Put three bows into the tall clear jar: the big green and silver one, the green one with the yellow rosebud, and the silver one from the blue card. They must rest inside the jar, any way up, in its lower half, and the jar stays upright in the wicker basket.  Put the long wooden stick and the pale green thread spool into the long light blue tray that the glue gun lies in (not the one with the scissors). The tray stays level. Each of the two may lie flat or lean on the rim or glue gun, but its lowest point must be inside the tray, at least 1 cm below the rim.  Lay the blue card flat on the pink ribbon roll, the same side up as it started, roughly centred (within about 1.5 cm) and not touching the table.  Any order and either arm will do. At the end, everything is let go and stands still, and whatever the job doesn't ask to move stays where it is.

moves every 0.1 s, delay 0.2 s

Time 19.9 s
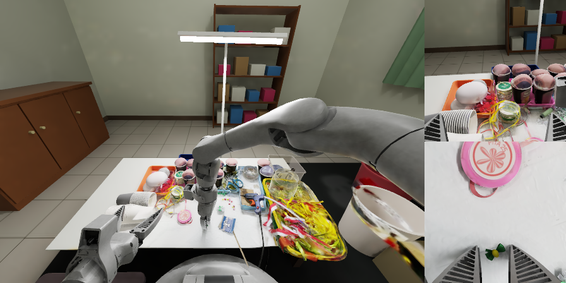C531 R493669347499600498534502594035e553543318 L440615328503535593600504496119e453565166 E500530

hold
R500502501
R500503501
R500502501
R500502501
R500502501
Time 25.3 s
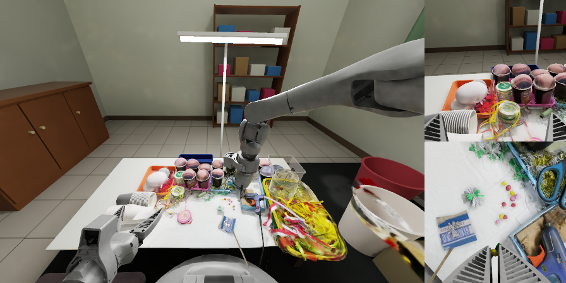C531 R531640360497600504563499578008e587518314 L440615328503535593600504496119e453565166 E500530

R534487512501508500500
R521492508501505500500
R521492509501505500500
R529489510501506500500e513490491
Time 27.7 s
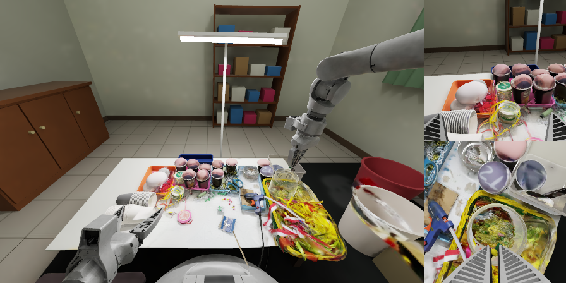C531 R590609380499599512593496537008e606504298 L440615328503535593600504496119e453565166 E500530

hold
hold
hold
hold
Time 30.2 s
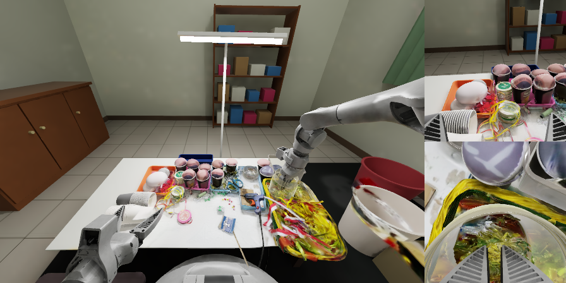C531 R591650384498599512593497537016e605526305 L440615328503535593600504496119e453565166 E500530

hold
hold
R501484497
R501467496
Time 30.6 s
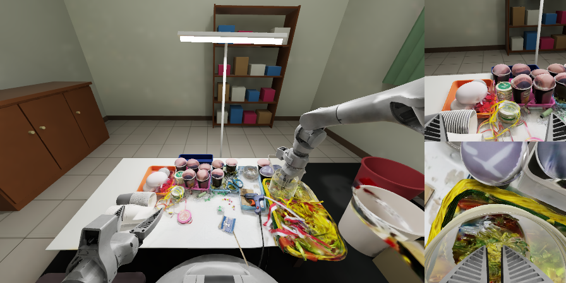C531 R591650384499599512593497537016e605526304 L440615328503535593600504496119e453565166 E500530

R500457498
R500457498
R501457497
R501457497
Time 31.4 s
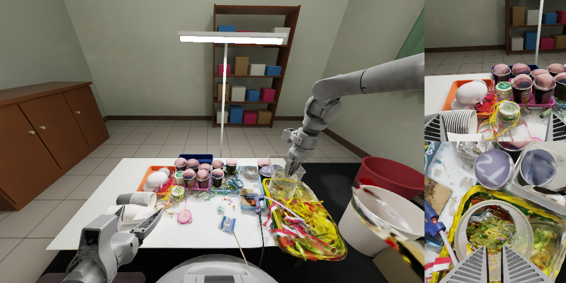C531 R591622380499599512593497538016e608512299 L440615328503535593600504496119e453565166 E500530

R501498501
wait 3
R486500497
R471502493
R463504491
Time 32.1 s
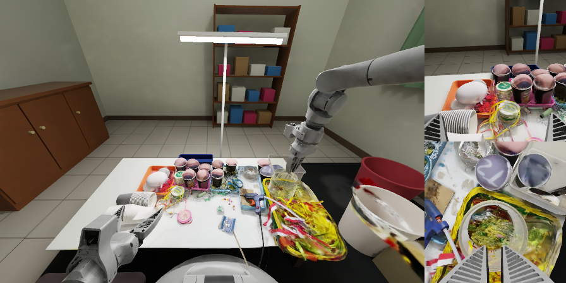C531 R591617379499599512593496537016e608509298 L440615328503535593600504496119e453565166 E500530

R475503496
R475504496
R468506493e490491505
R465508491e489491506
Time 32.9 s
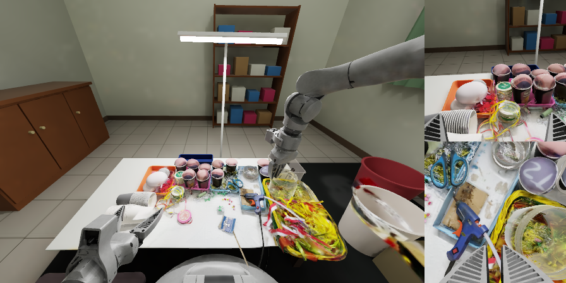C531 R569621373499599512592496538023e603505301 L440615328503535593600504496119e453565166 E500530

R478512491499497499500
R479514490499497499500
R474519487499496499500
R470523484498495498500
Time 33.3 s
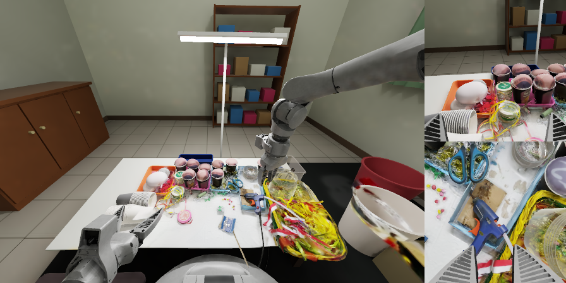C531 R559626369501599511590495543044e599505304 L440615328503535593600504496119e453565166 E500530

R480516488498497499500
R480516488499497499500e492511508
R476520486499496499500
R472525481498496499500
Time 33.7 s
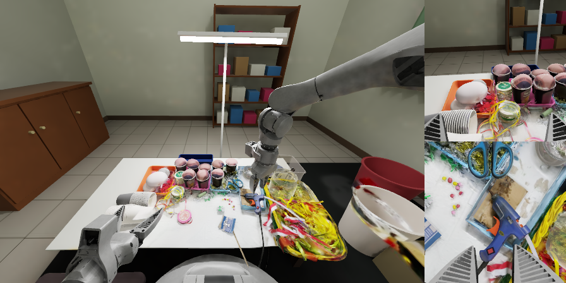C531 R550632365503600509587493548044e594507308 L440615328503535593600504496119e453565166 E500530

R481517487498497499500
R480516488498497499500
R476520486499496498500
R472523484499495498500
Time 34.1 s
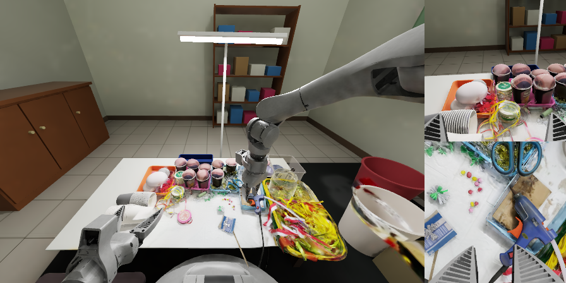C531 R541639360504600508584493553044e589511311 L440615328503535593600504496119e453565166 E500530

R480517487498497499500
R481518487498498499500
R477521487499497499500
R474523485499497499500e483522508
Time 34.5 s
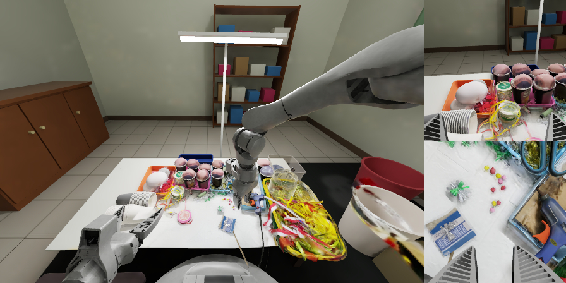C531 R533646355506600506581491558044e582515315 L440615328503535593600504496119e453565166 E500530

R482517489e488518506
R487517489
R487516492
R488515492
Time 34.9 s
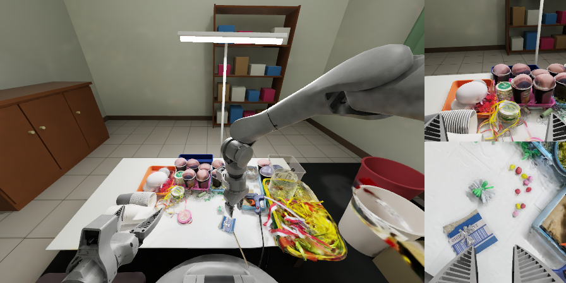C531 R524652351507600506579491561044e577521317 L440615328503535593600504496119e453565166 E500530

R489512494
R490510495
R492508496
R494507496
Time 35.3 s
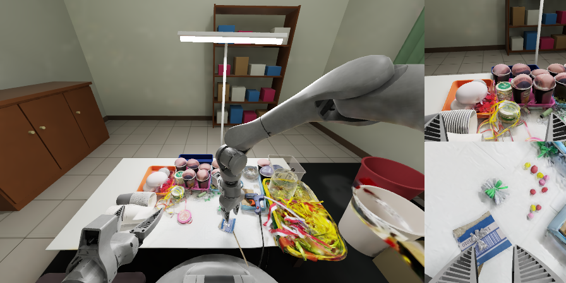C531 R521657348507600506579491561044e574524318 L440615328503535593600504496119e453565166 E500530

R494506497
R495505497
R495505497
R495505497
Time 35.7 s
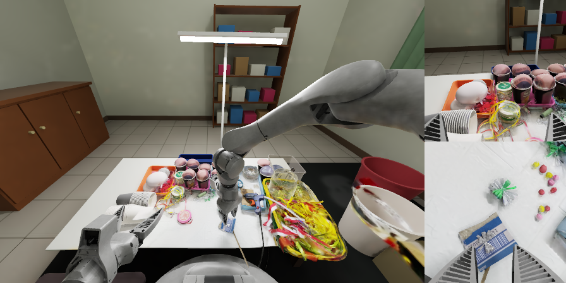C531 R519659347507600506579491561044e572526319 L440615328503535593600504496119e453565166 E500530

R495505498
R497503499
R498502499
R498501499
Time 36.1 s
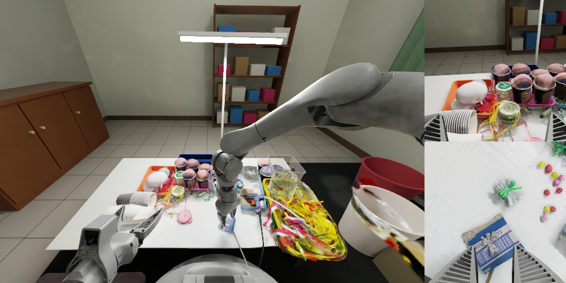C531 R518661347507600506579491561044e571527319 L440615328503535593600504496119e453565166 E500530

R498501499
R498501499
hold
hold
hold
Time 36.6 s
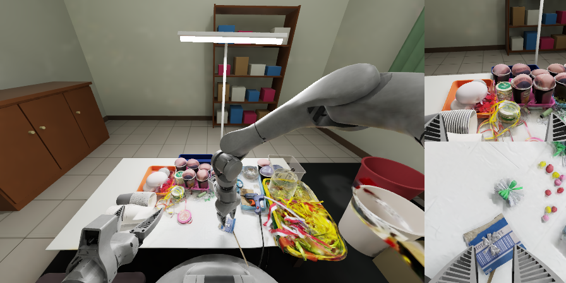C531 R517661346507600506579491560044e571527319 L440615328503535593600504496119e453565166 E500530

R499506500500502500485
R499510500500503500485
R500511500500503500493
R502508500
R502507500
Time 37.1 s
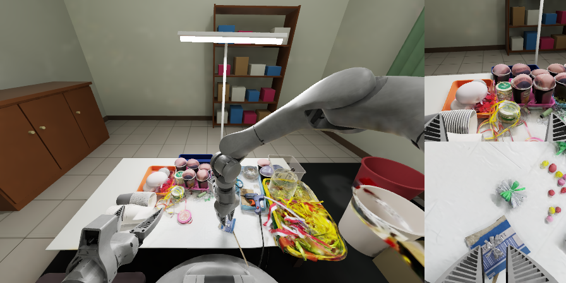C531 R516663346507600506581491558028e570529319 L440615328503535593600504496119e453565166 E500530

R502506500
R502507500
R503505501
R502503502
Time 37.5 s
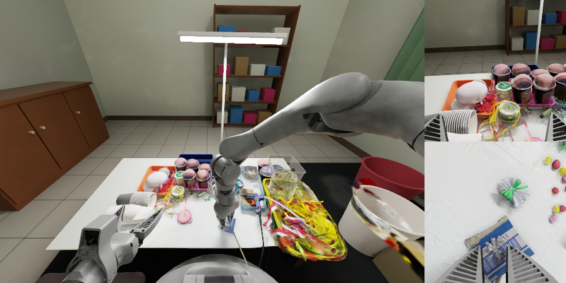C531 R516665346507600505582491557028e570530319 L440615328503535593600504496119e453565166 E500530

R502503502
R502504501
R502504501
R502503501
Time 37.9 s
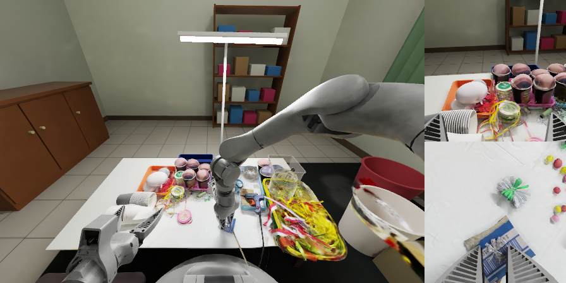C531 R516666346507600505582491557028e570531319 L440615328503535593600504496119e453565166 E500530

R502503502
R502503502
R502502501
R502501501
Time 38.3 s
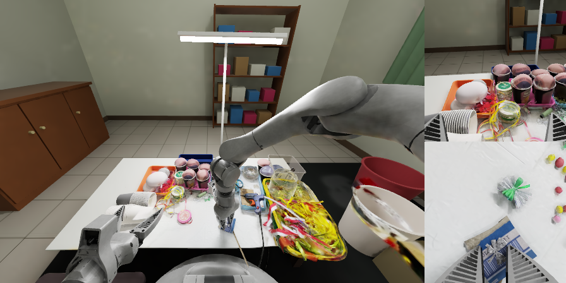C531 R516667346507600505582491557028e570532319 L440615328503535593600504496119e453565166 E500530

R502501501
R502501501
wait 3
R501502500
R501502500500501500481
R501501501500501500481
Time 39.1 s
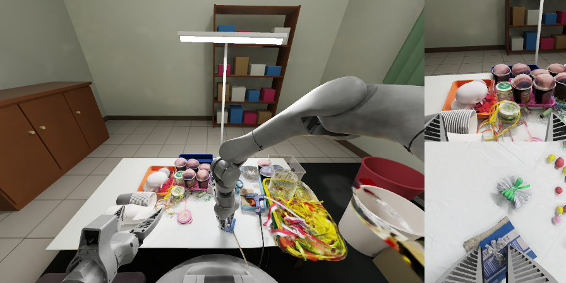C531 R516668346507600505582491557028e570532319 L440615328503535593600504496119e453565166 E500530

R501499501500501500489
R501499500500501500491
R500499499500501500491
R500499499500500500491
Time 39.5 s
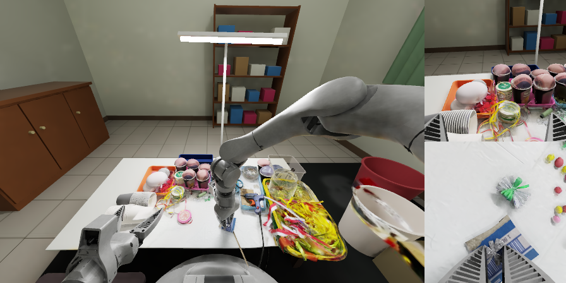C531 R517668346507600506582491557019e570532319 L440615328503535593600504496119e453565166 E500530

R500495499
R500492500
R500482500
R499474499
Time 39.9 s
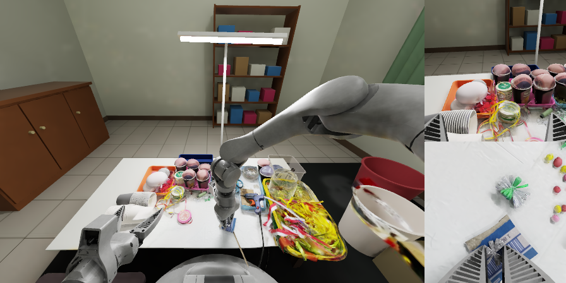C531 R517667347507600506582491557019e570531319 L440615328503535593600504496119e453565166 E500530

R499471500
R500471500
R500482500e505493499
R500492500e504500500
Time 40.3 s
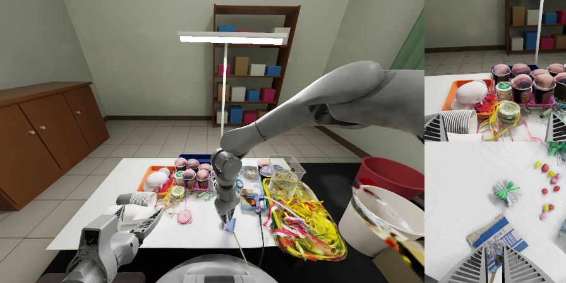C531 R517658346507600506582491557019e572526319 L440615328503535593600504496119e453565166 E500530

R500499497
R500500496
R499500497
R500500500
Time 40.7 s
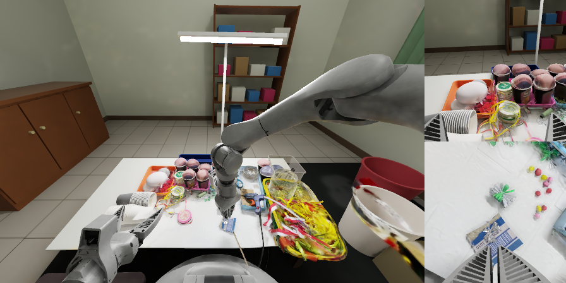C531 R517654347507600506582491557007e573524318 L440615328503535593600504496119e453565166 E500530

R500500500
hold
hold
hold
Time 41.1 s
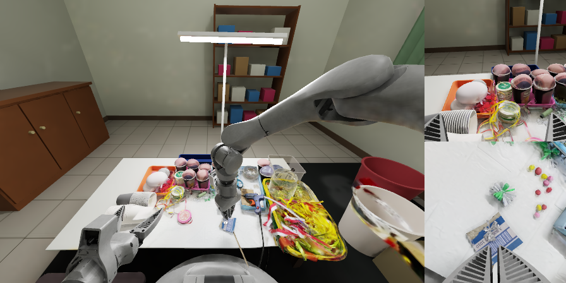C531 R517654347507600506582491557007e573524318 L440615328503535593600504496119e453565166 E500530

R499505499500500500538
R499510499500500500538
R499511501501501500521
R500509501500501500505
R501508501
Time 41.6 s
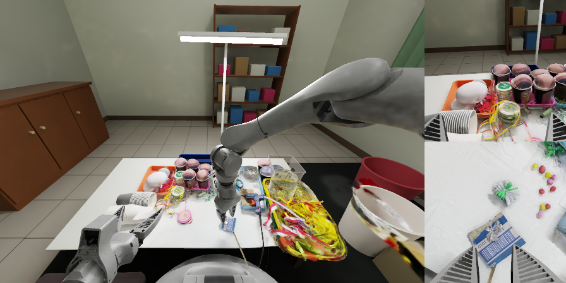C531 R516656346507600506582491557042e572525319 L440615328503535593600504496119e453565166 E500530

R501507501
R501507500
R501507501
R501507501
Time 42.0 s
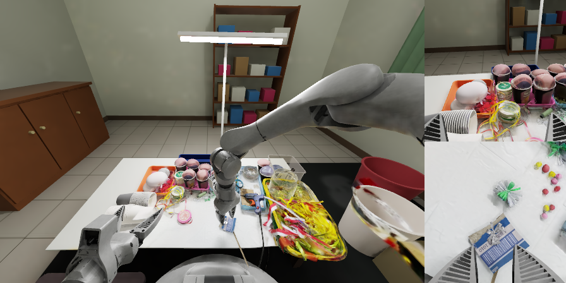C531 R516659346507600505582491556044e572527319 L440615328503535593600504496119e453565166 E500530

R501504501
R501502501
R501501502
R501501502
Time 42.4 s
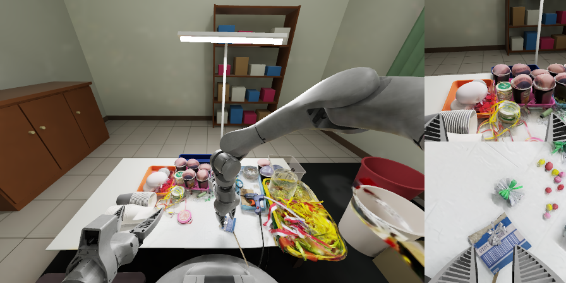C531 R516661346507600505582491557044e571528319 L440615328503535593600504496119e453565166 E500530

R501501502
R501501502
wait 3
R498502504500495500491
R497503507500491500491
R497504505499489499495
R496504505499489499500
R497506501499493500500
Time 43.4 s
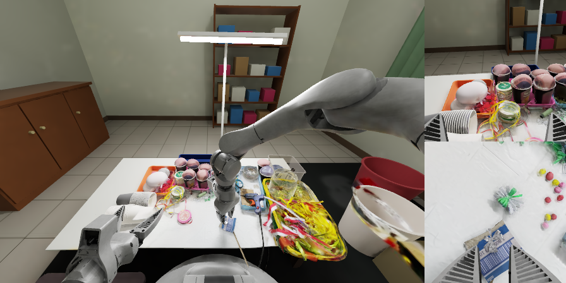C531 R516662349507600507577490563035e570529319 L440615328503535593600504496119e453565166 E500530

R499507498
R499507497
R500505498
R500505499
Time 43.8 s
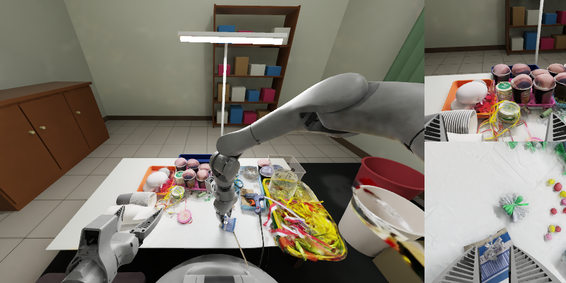C531 R515664350506600507572491569035e568531319 L440615328503535593600504496119e453565166 E500530

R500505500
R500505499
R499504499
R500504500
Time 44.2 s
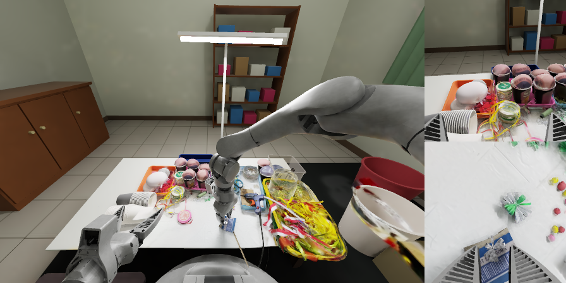C531 R515665350506600506572491569035e568532319 L440615328503535593600504496119e453565166 E500530

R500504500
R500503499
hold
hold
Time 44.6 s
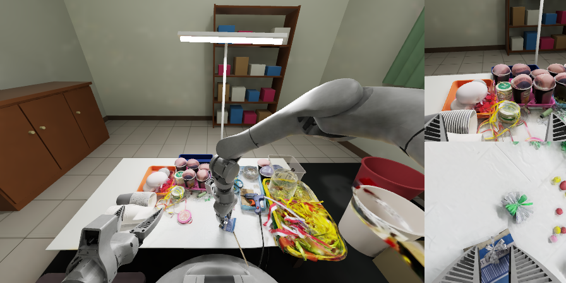C531 R515667350506600506572491569035e568533319 L440615328503535593600504496119e453565166 E500530

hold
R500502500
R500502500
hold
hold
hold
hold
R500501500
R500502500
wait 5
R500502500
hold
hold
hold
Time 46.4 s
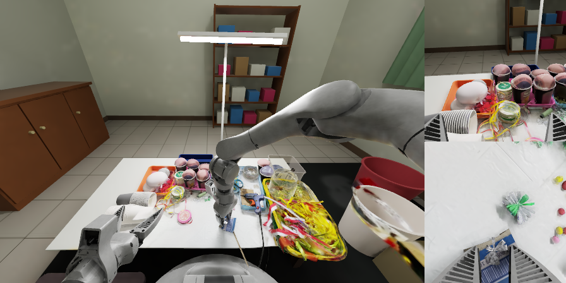C531 R515668350506600506572491569035e568534319 L440615328503535593600504496119e453565166 E500530

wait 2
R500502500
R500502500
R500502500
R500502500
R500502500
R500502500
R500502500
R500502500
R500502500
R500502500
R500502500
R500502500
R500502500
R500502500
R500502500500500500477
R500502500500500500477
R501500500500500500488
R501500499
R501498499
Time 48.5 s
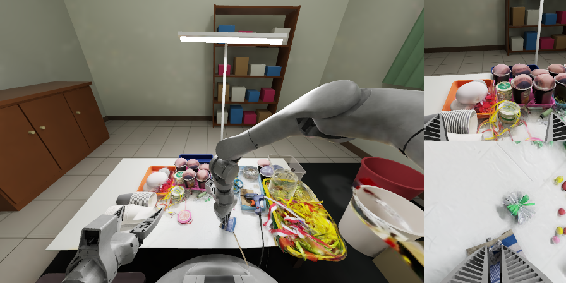C531 R515667350506600506572491569013e568534319 L440615328503535593600504496119e453565166 E500530

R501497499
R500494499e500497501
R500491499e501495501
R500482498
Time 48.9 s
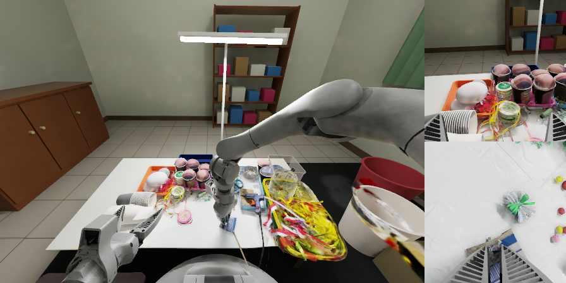C531 R515667350506600507572491569013e568533319 L440615328503535593600504496119e453565166 E500530

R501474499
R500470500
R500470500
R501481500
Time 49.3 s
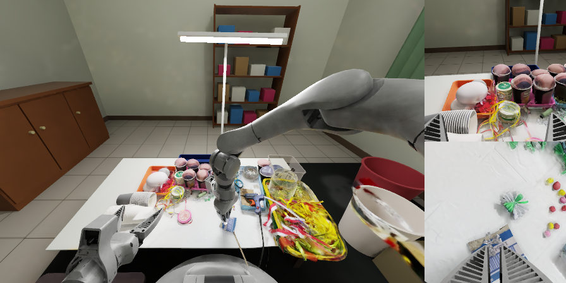C531 R515660349506600506572491569013e569529319 L440615328503535593600504496119e453565166 E500530

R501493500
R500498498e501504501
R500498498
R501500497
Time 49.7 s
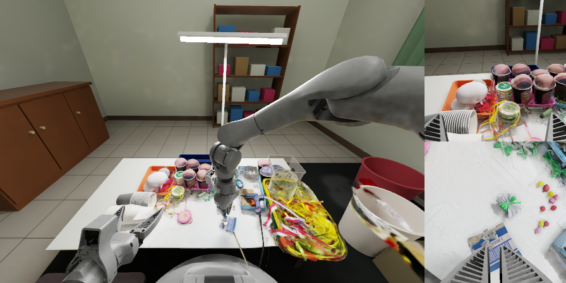C531 R515654350506600507572491569013e570524319 L440615328503535593600504496119e453565166 E500530

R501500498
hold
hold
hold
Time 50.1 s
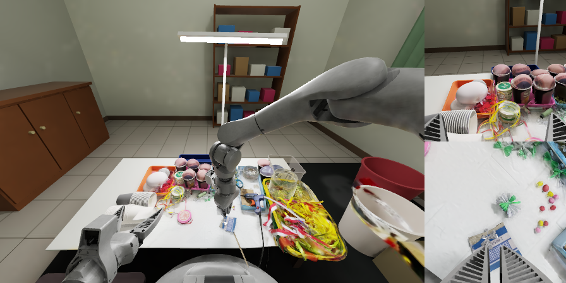C531 R515654350506600507572491569013e571525319 L440615328503535593600504496119e453565166 E500530

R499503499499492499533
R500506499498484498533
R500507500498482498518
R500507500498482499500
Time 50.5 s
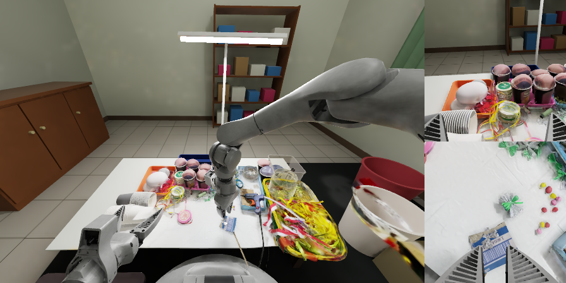C531 R515654349507600506566491575035e570526319 L440615328503535593600504496119e453565166 E500530

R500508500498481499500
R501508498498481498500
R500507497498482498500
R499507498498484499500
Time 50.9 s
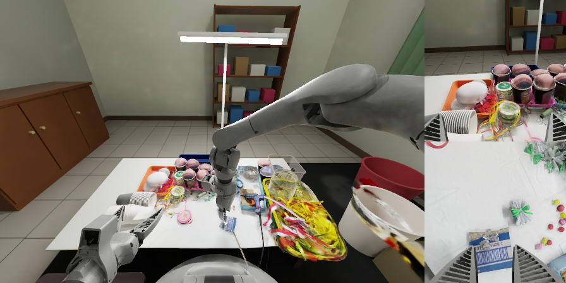C531 R514657350507600506540492591044e567528319 L440615328503535593600504496119e453565166 E500530

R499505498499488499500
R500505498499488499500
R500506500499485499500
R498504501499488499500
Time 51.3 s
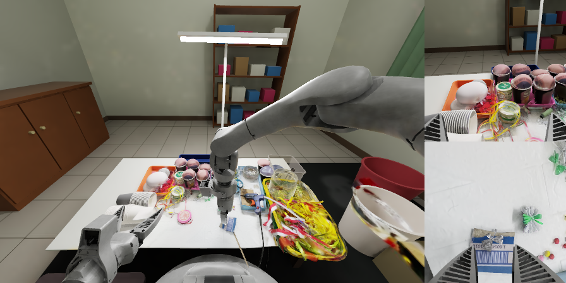C531 R514659349508600505523493597044e566528319 L440615328503535593600504496119e453565166 E500530

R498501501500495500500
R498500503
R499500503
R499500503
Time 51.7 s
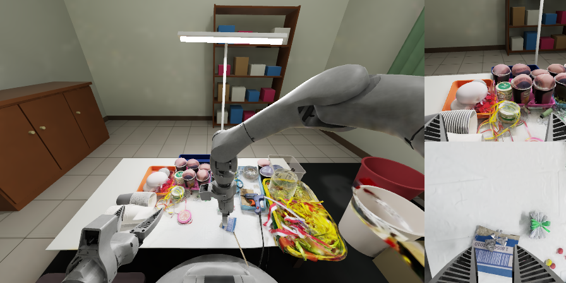C531 R514660348508600505511494599044e565528319 L440615328503535593600504496119e453565166 E500530

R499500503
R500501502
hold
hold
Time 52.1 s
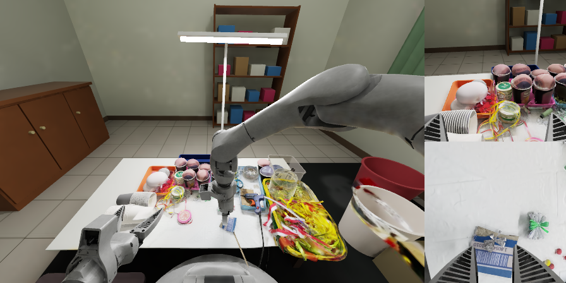C531 R514660349508600505511494599044e565528319 L440615328503535593600504496119e453565166 E500530

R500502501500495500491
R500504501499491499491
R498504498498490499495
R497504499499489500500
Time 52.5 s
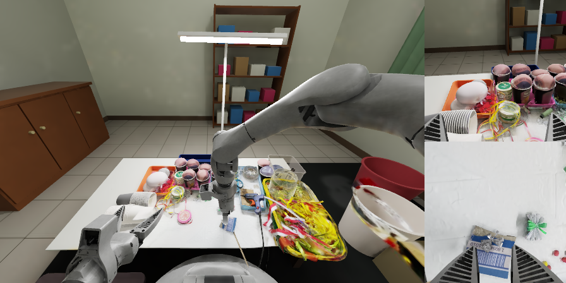C531 R514661349508600506506494600038e565527319 L440615328503535593600504496119e453565166 E500530

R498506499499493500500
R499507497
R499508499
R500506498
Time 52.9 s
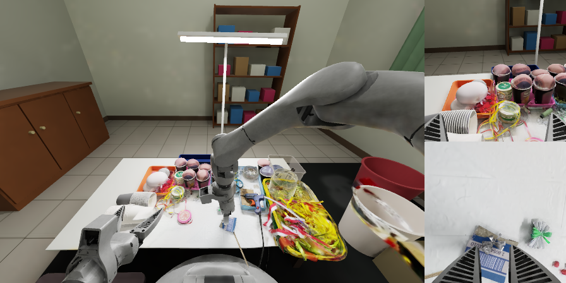C531 R513662349508600505495495600035e564526319 L440615328503535593600504496119e453565166 E500530

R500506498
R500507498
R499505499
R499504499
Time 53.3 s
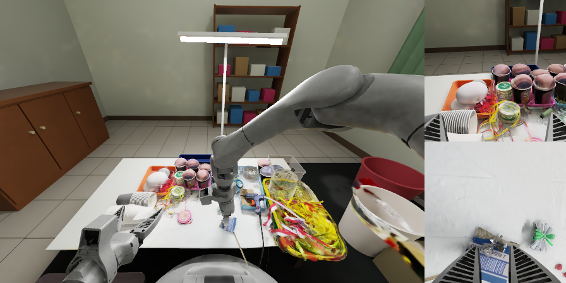C531 R513664349508600505494495600035e564528320 L440615328503535593600504496119e453565166 E500530

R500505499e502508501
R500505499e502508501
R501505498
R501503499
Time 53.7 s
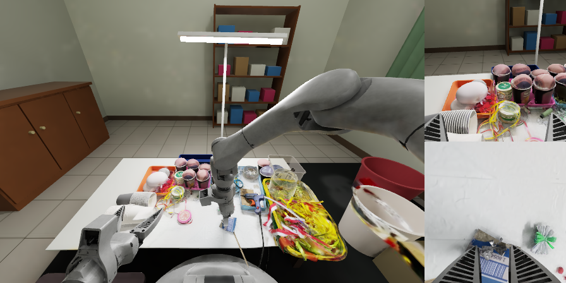C531 R513666349508600505494495600035e564529320 L440615328503535593600504496119e453565166 E500530

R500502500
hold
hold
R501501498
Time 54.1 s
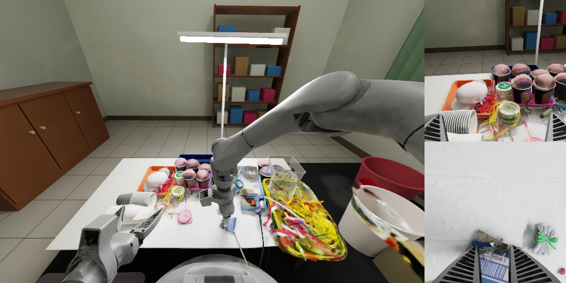C531 R513666349508600505494495600035e564530320 L440615328503535593600504496119e453565166 E500530

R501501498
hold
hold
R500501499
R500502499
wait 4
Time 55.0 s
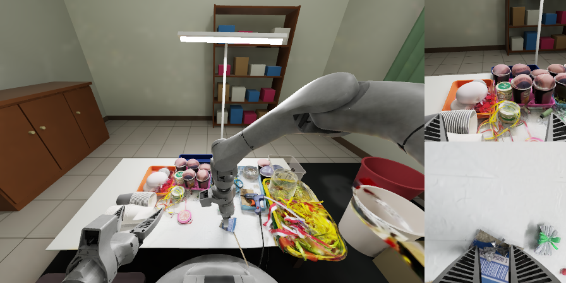C531 R513667349508600505494495600035e564530320 L440615328503535593600504496119e453565166 E500530

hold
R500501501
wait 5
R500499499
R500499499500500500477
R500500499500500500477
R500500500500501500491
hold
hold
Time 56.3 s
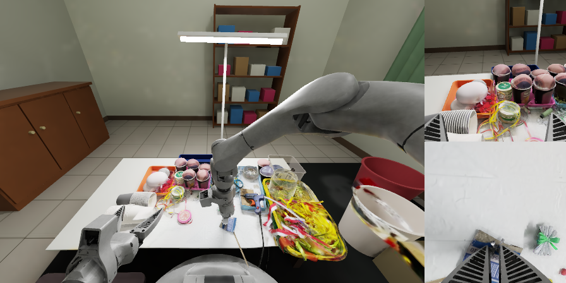C531 R513667349508600505494495600011e564530320 L440615328503535593600504496119e453565166 E500530

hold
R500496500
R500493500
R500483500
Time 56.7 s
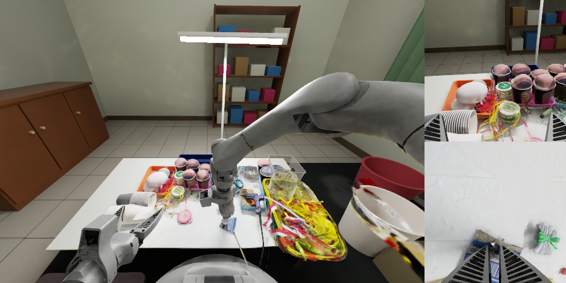C531 R513666349508600505495495600011e564530320 L440615328503535593600504496119e453565166 E500530

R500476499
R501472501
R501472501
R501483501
